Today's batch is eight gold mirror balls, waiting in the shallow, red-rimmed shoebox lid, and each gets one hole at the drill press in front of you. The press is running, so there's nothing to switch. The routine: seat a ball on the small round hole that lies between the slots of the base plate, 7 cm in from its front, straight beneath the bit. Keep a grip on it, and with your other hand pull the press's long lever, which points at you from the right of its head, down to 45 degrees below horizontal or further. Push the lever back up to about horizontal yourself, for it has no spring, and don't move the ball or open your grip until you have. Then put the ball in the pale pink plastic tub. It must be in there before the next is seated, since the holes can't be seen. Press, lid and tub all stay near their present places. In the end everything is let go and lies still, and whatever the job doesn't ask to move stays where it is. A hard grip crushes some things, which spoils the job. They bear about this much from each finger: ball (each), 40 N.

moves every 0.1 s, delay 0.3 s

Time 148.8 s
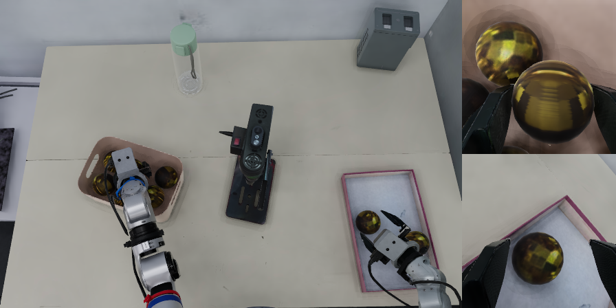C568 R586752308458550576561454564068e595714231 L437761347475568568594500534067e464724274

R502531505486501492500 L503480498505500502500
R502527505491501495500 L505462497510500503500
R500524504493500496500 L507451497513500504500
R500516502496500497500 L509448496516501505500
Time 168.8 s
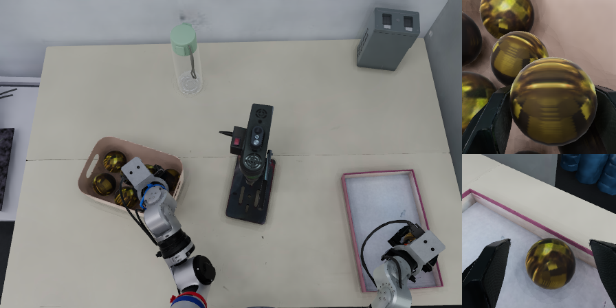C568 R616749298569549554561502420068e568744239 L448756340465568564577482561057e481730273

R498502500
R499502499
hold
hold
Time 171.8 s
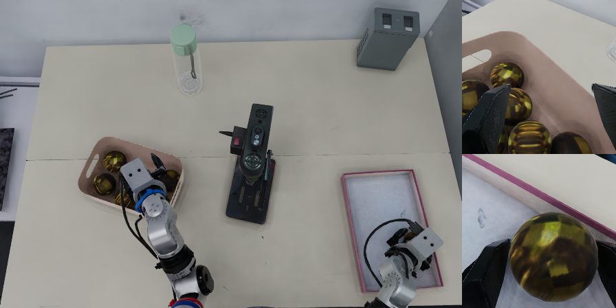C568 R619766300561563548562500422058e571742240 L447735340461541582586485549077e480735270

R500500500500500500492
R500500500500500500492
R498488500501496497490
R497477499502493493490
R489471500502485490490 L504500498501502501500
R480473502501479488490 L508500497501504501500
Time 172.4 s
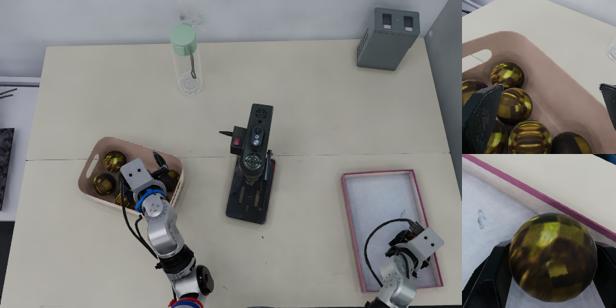C568 R619763299561562549563499423057e572742238 L447735340461541582586485549080e480735269

R473479503500474487490 L513499496502507502500
R468483505500473487490 L516499496502509502500
R466487505500473487490 L520499494503511502500
R466488505500473487490 L523499493503513503500
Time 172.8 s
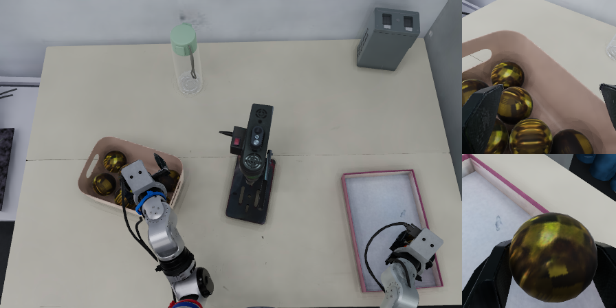C568 R615755299557554562577490437057e575741232 L449735339463540584588486545080e480737268

R466491503500474487490 L525499491503514503500
R465492503501474487490 L526499491503515503500
R464494502502474486490 L525498490504515503500
R464495502502474485490 L525499489504515503500
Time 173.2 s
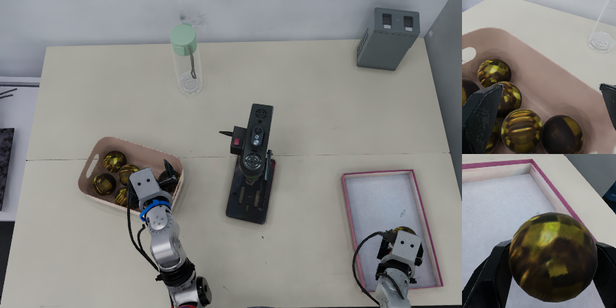C568 R601751301538547579592474471057e580736222 L457735335476536590595488530080e478741262

R463496502503474485490 L525499488504515502500
R464496501504475485490 L524499488504515502500
R464496501505475486490 L523500487504515501500
R464496501505475486490 L522500487504515501500
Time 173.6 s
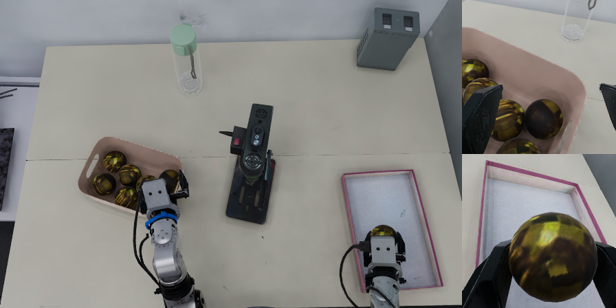C568 R588750302518541589591458501057e583730216 L465736331492531595599490511080e476745256

R464497500506475485490 L521501486504515501500
R465499499506476485490 L521501486503515501500
R465500499507476485490 L520502485503515501500
R464500499508476486490 L520501485503515501500
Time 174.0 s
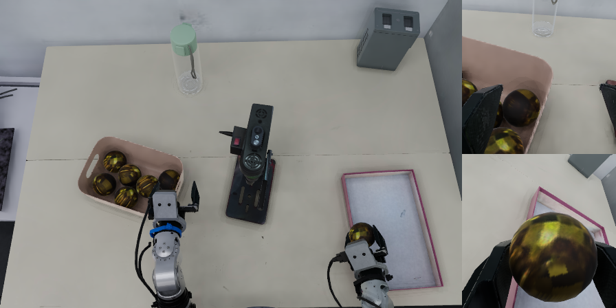C568 R575749303498535593580444523057e586726216 L472737326508528596599492494080e473747250

R463499499510476486490 L518503484503515500500
R462500499510476486490 L518503484503515500500
R460501499511476486490 L517503484503515500500
R459502499511477486490 L517502484503515500500
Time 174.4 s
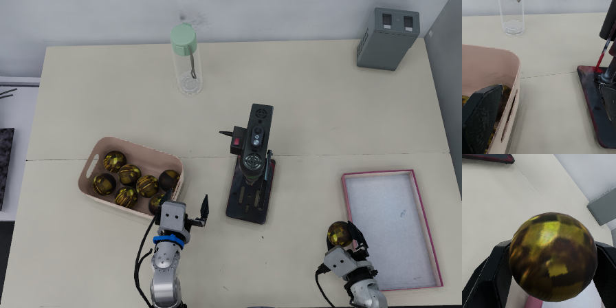C568 R562748304474529592559429539057e589724219 L480738321526526593596493475080e469748243

R458503498512478486490 L516503484503514500500
R457503498513478486490 L515504484503514500500
R454504498515479486490 L515504484503514500500
R452505498516479487490 L514505484502514500500
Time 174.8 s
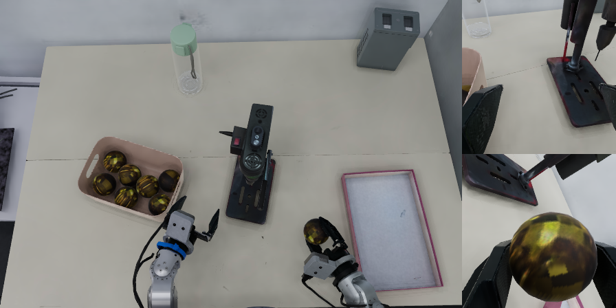C568 R544746305449522583530414541057e589726227 L488740314547523585588495453080e466748236

R450505498517480488490 L514506483502514500500
R449505498517481488490 L514506483502514500500
R453505498516483490490 L514506484501514500500
R458506499515485491490 L514506485501513499500
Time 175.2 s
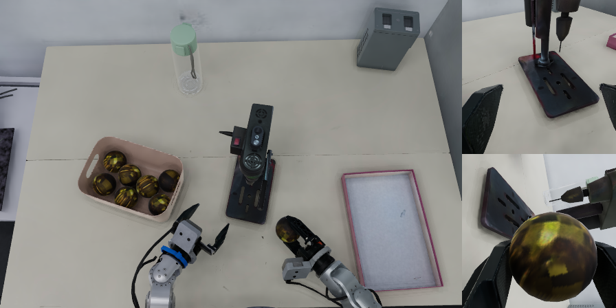C568 R528746306433516572508405529057e586730235 L494741308561521577579497438080e463747232

R471506499511490494490 L514507485501513499500
R481504500507494496490 L514508485501513499500e492496493
R492502501504497498490 L521509493501512500500e495498503
R496499502 L529510500501510499500
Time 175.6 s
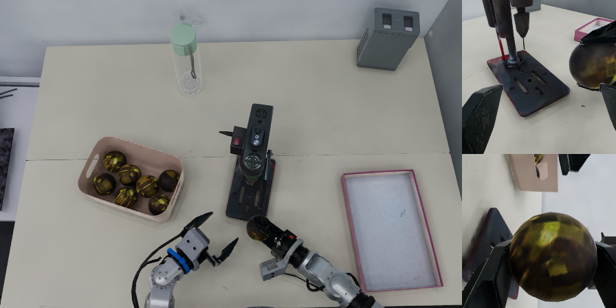C568 R512747306421512560493401511057e582733244 L500743302574519564565498424080e461747230

R499498502 L529509510501505499500
R500497503 L523511517
R500497503 L515511517499497502500
R500497503 L511510515499497502500
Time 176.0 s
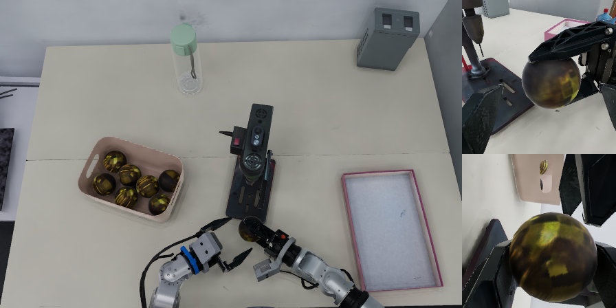C568 R510748306420513558490401508057e580734246 L513745301585515551552498415081e462747233

R500498503 L503508510499497502500
R501498503 L497506507499497502500
R500498502 L494504504499497502500
L493503504500497502500
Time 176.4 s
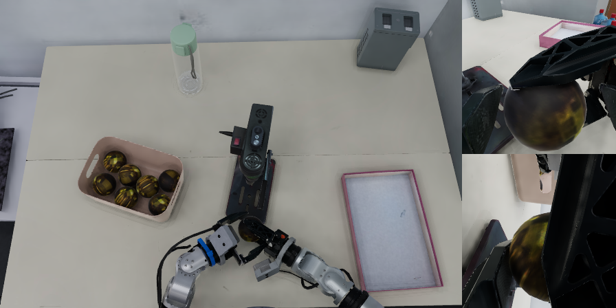C568 R510748306420512558490401508057e580734246 L518747304585516551552498414081e464748237

L493502504500497501500
L493502504501497501500
L494501503500497501500
L496501502
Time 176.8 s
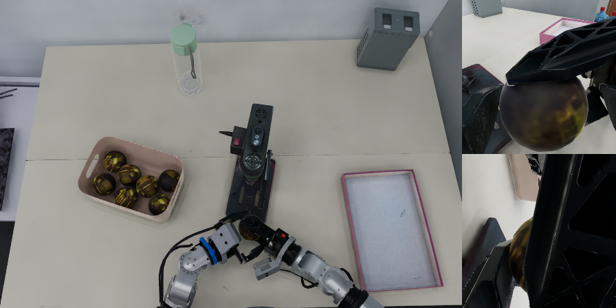C568 R510747306420512558491401507057e580734246 L518747304584517551552498415081e465748238

L498500501
hold
hold
hold
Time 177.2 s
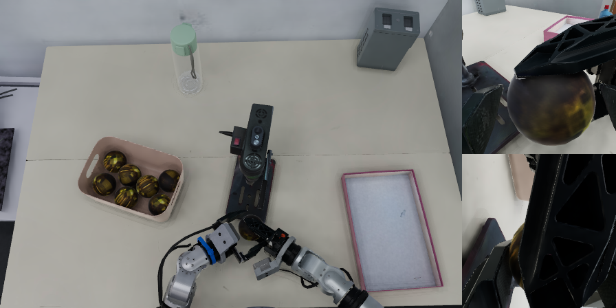C568 R510747306420512558491401507057e580734246 L517747305583518553554498416081e465748238

R500500499500500500505 L500500500500500500469
L500500500500500500469
L500500500500500500482
L500500500500500500494
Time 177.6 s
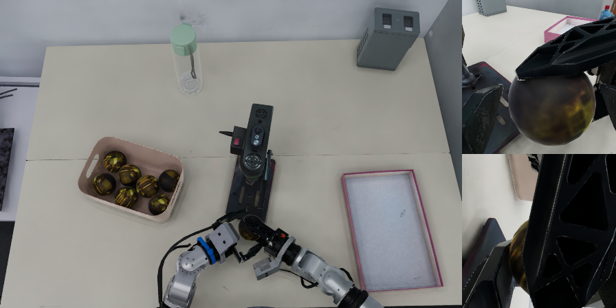C568 R510747306420512558491401507057e580734246 L517747305583518553554499416069e465748238

L500500500500500500494
L500501500500500500494
L500501500500500500504
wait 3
R500500500500500500525
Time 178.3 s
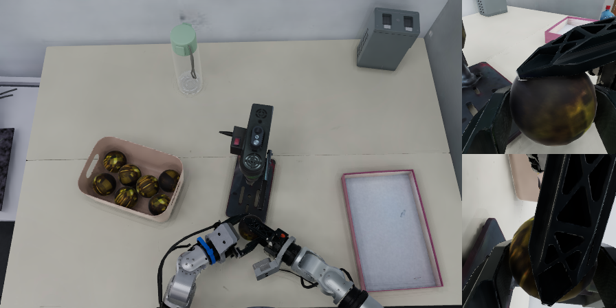C568 R510747306420512559491401507057e580734246 L517747305583518553554499416057e465748238

R500500500500500500525
R501501500499500500515
hold
hold
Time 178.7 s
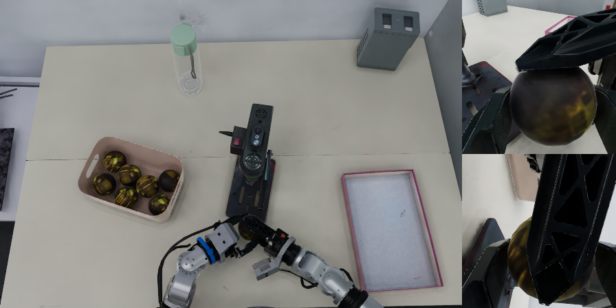C568 R510747306420512559491401507079e580734246 L517748305583518553554499416057e465748238

hold
hold
R511500494
R520499487500501499500
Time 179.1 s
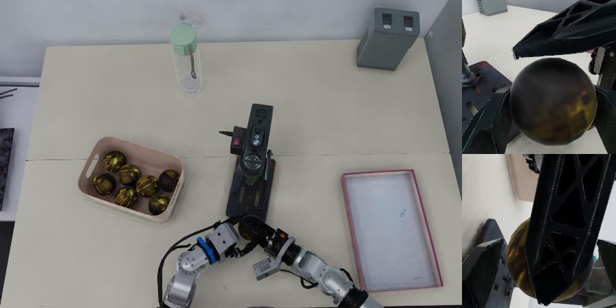C568 R510747306420512558491401507080e580734246 L517747305583518553554499416057e465748238

R527483484503503498500 L495504510500499500500
R527467485506504497500 L490509521499497501500
R520446496508506494500 L481516537498494502500
R511431506509508492500 L475521546498493503500
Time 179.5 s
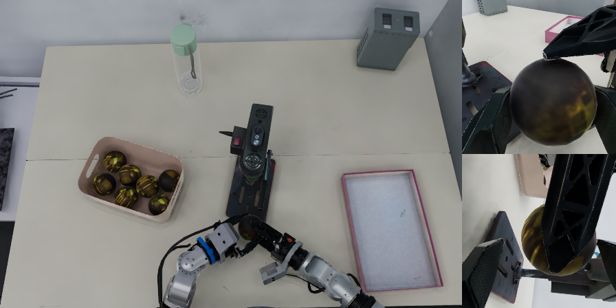C568 R516748302421515560488401509080e584731242 L517748306583518553554499416057e465748239

R500429514508508492500 L482523546497492504500
R496436519507508492500 L492523543497493503500
R487462524504506495500 L505518533498495502500
R480485528501504498500 L513515525499496502500
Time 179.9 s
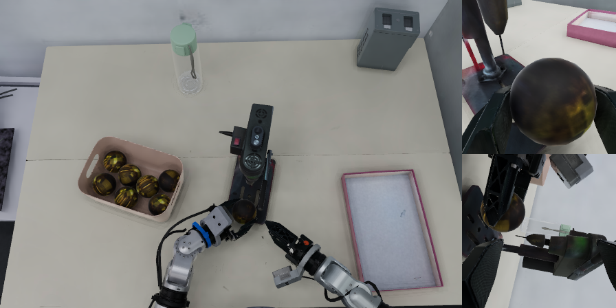C568 R522727303427517567478402500080e589724242 L512754320579522558560499420057e467746247

R481502525498503499500 L513510514
R487507522498504497500 L509505510
R495506514499503498500 L503502506
R499503509 L501503503
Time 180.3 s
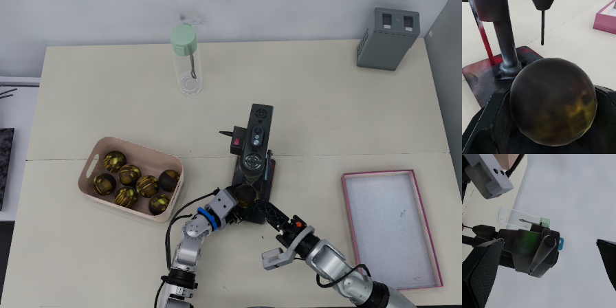C568 R515715311430516569475403497080e585724253 L515760329575525561564498423057e471745255

R502502505 L500503501
R501499503 L500503501
R501499503 L500503501
R501499503 L500503501
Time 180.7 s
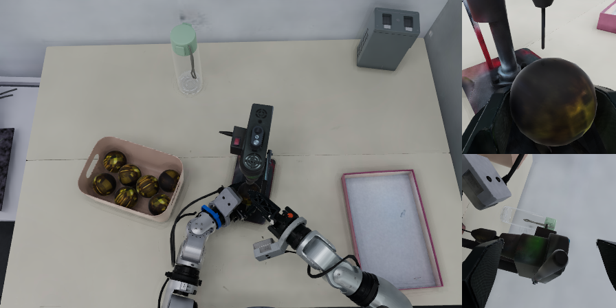C568 R513717313431518570474403500080e582724257 L516760330575523562564499423057e472744256

R501499502 L500503501
L500503501
L500503500
L500502500
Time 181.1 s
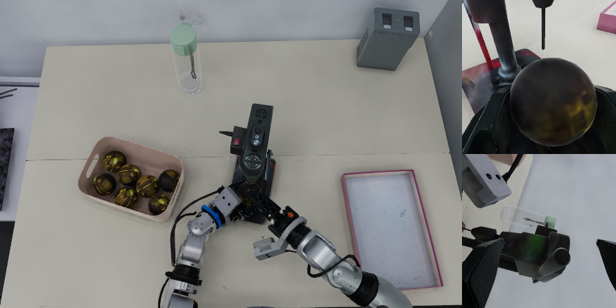C568 R514717314432518571474404499080e582725257 L517760330575523562564500423057e472744256

L499502500
L499502499
L499502499
hold
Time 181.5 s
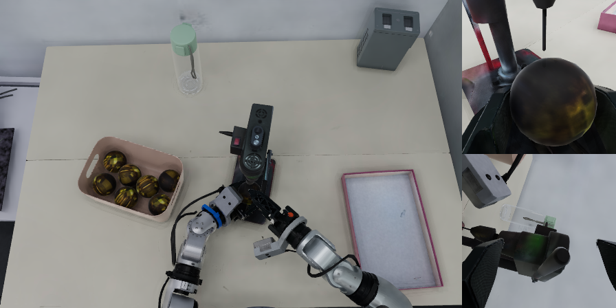C568 R514717314432518571474404499080e582724257 L517760331575524562564499423057e472744256

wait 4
R500500501500500500460
R500500501500500500460
R500500500500500500460
R500500500500500500468
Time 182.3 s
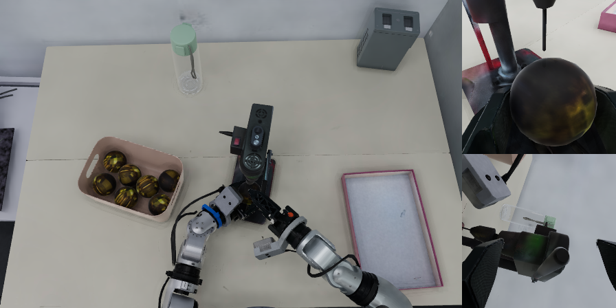C568 R514717314432518571474404499067e582724257 L517760331575524562564500423057e472744256

R500500499500500500481
R499500499500500500493
hold
hold
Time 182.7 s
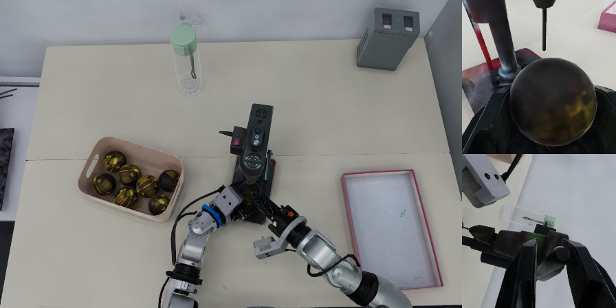C568 R514717314432517571474404498016e582724257 L517760331575524562564500423057e472744256

hold
R500506500504499498500
R499512500508498497500
R500522501514498495500
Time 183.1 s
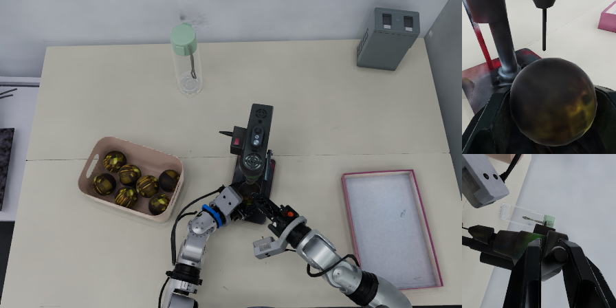C568 R513717314432517571474404498016e582725256 L517760331575524562564500423057e472744256

R501529503517499493500
R501532506519499491500
R501532508520499491500
R502532510521499491500
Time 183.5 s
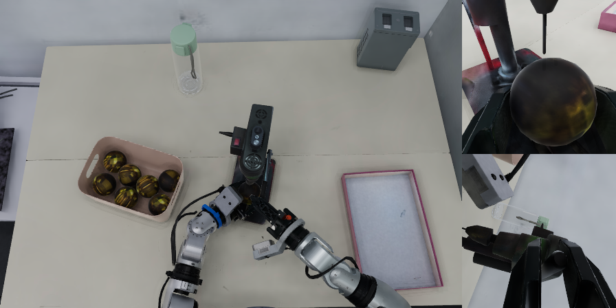C568 R513722314431509572470406483016e582727255 L517760331575524562564500423057e472744256

R502533511521499491500
R503531513520499491500
R504529515519500491500
R504525515517500492500
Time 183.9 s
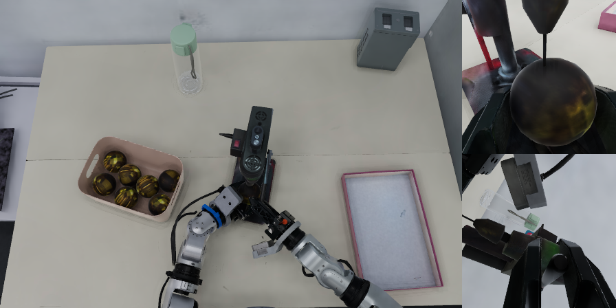C568 R513731317430498571462417460016e580730253 L517760331575524562564500423057e472744256

R504521514516501492500
R504515511511501494500
R503510507506501496500
R502502500498501499500
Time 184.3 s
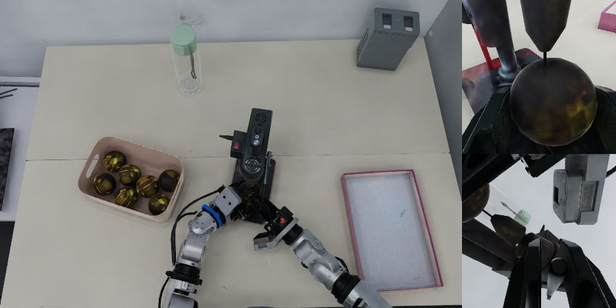C568 R514739322429489569455431443016e576733255 L517760331575524562564500423057e472744256

R501496495492501502500
R500487488486500505500
R498480484482500508500
R497473483480500509500
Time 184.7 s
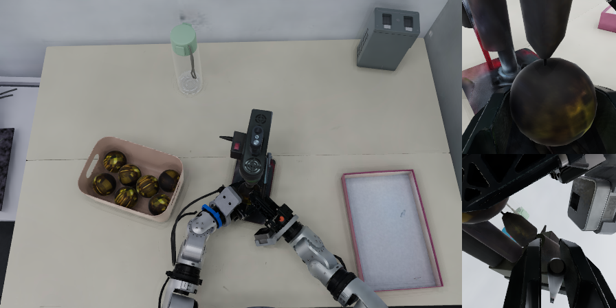C568 R514741323429490570452434442016e575733255 L517760331575524562564500423057e472744256

R496470484479500510500e515487499
R497467486479500510500e512486502
R498466488479501511500
R498465491479501511500
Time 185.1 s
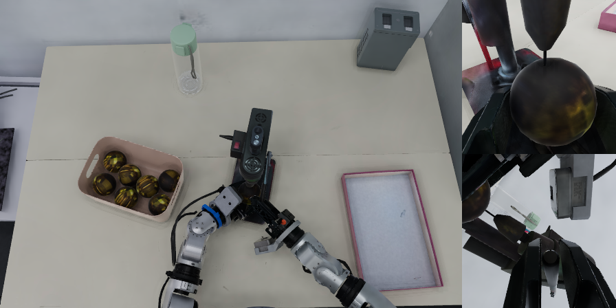C568 R514735318431501572457419460016e580730253 L517760331575524562564500423057e472744256

R499464493480501510500
R500467496482501508500
R501471498484502507500
R501479500490502506500
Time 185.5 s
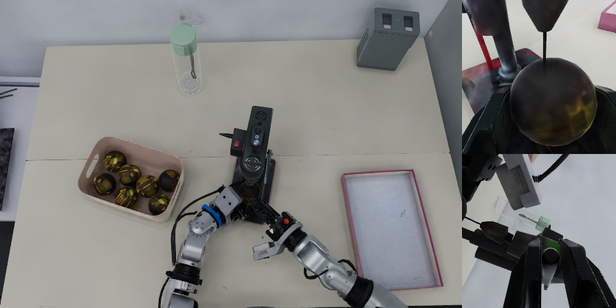C568 R513725315432513572466407484016e583726254 L517760331575524562564500423057e472744256

R502486501494502504500
R501492501497501503500
R501493501
R501495501
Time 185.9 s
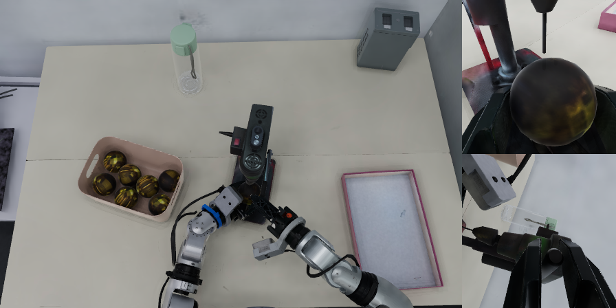C568 R513718314432520571472404500016e582724257 L517760331575524562564500423057e472744256

R501495501
R501495501
R501495501
R500496501
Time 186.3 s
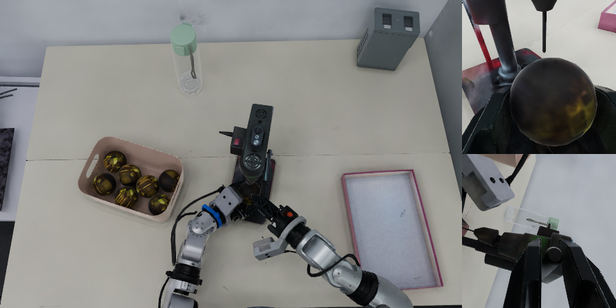C568 R513718314432520570473404501016e582724257 L517760331575524562564500423057e472744256

R500497501
R500498501
hold
hold
hold
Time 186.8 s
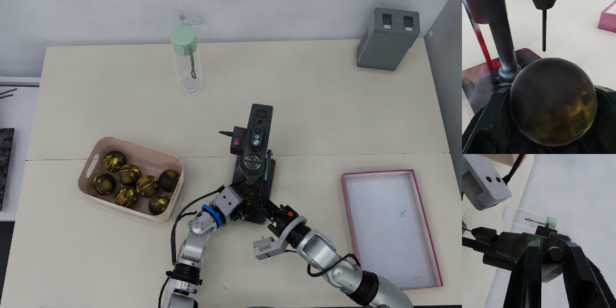C568 R513717314432519571474403500016e583724257 L517760331575524562564500423057e472744256

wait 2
R509498492500500500540 L493496494
R518496484500500500540 L487491489
R526496471499499499539 L476479483499497500500
R529493465499498499520 L469469480498494500500
R523493470500498500507 L462450486499486499500
R515492477 L461433495502480499500
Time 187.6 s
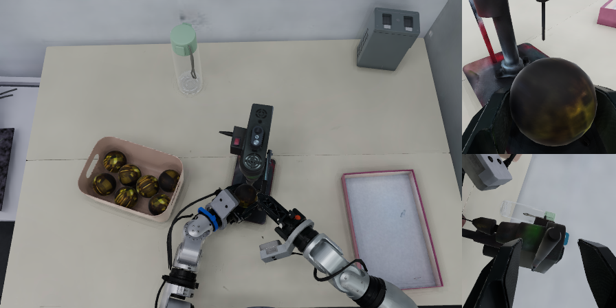C568 R521715308434518572474404500064e588721249 L509760326572530563566499425057e468745252

R506496487 L450437506504474497500
R502500493e500503493 L441449511505473497500
R499504497e498507498 L434459517506472496500
R500507498497499498500 L433463518507472496500
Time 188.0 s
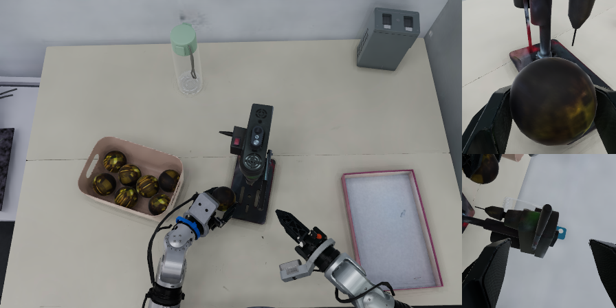C568 R527712302433516572475403498068e593718241 L495746325555533576581500441057e464745249

R501509499497500497500 L434471518505471497500
R501509499497500498500 L435477518503471499500
R501507500497500499500 L437486517499470501500
R500505500 L440491516497470501500
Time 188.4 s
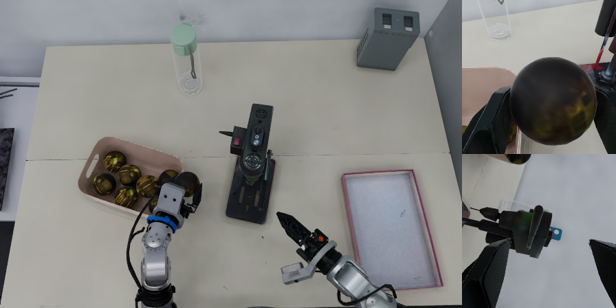C568 R526711301432515571475403497068e593719240 L472735331527529592596498473057e463743254

R500503500e497507500 L444496515495470500500
R500502499e497508499 L446498514494470499500
L449502513493471498500
L450504512492472497500
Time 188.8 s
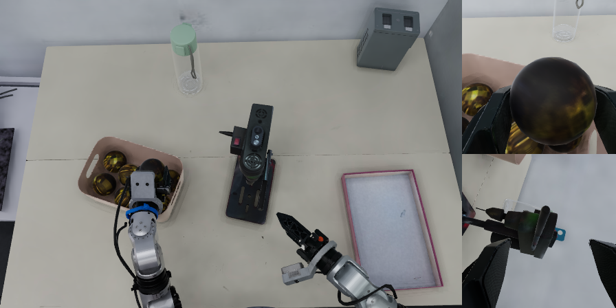C568 R526713301432518571474403500068e593719239 L452733338491535593600500509057e464738262

L457517511488477494500
L464528511485482492500
L474535508485490492500
L484537508487495492500
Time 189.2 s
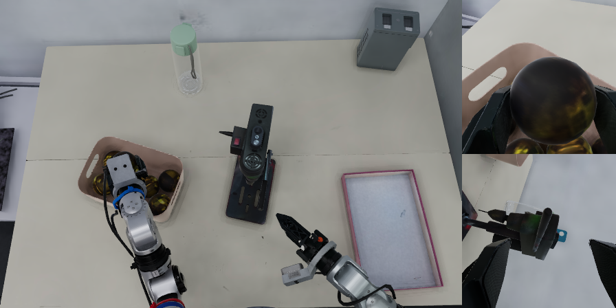C568 R526713301432518571474403499068e592720239 L433739342462552577590500544057e466730271

Re496507500 L491528508492499494500
Re496508500 L495517509496500496500
L498504508
L501498507
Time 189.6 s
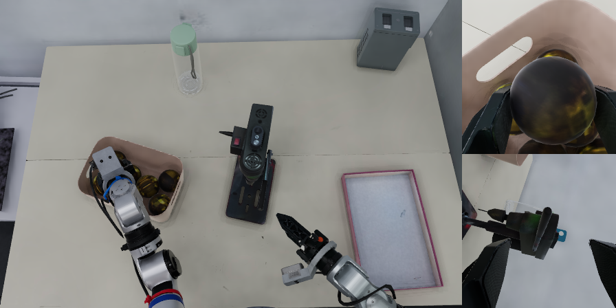C568 R526713301432518571474403500068e592721239 L427753343462568563586501551057e464722275

L501495505
L501494505
L501494505
L501494505
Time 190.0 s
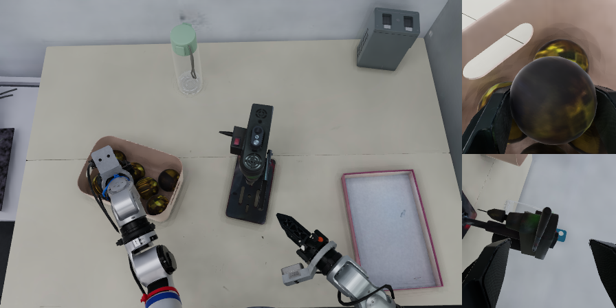C568 R526713301432518571474403499068e591722239 L426755344463569562586501551057e462719276

L501494505
L501494504
L501494504
L500494504
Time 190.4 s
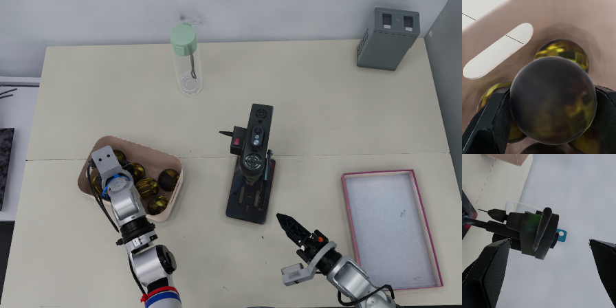C568 R526713301432518571474403499068e591722239 L426755344463569562586501551057e462719277

L500495503
L500495503
L500496502
L500498501
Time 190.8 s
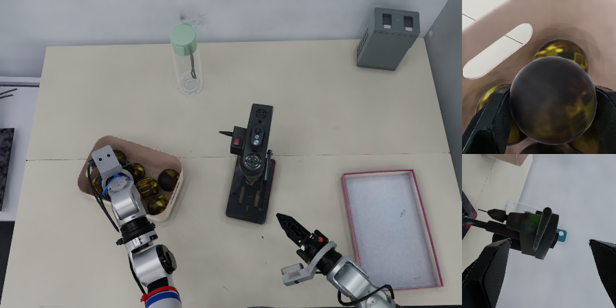C568 R526713301432518571474403499068e591722239 L426755344463569562586501551057e462718277

L500498501
hold
hold
hold
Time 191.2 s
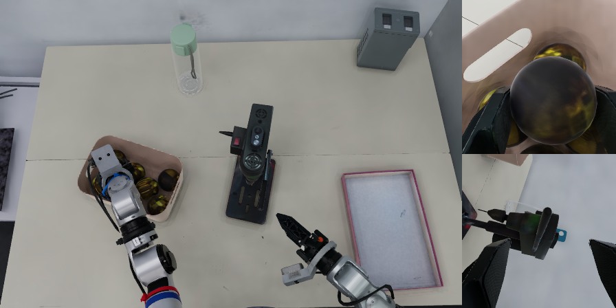C568 R526713301432518571474403499068e591722239 L426754344463568563586501551057e462718277

L500500500500500500514
L500500500500500500512
L500500500500500500507
hold
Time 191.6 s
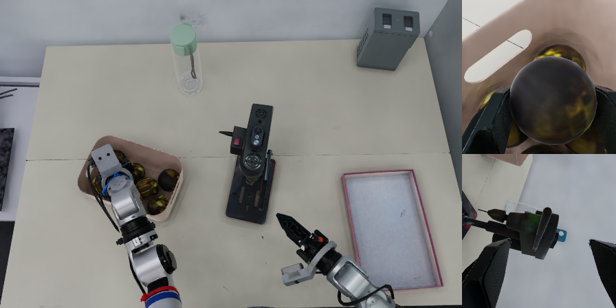C568 R526713301432518571474403499068e591722239 L426754345463568563586501551060e462718277

hold
hold
L503492500503500501500
L505483499505500503500
